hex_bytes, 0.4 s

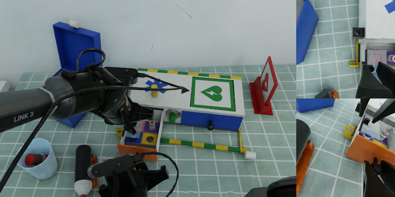R -51 516 269, 1 46 89, 94 -30 15, 18. L -73 479 363, 8 91 41, 98 0 -18, 21. Camera 557, -3 75 66, 100 4 0

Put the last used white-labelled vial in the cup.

800800800800800800FFF8A49937D278C765865CA6
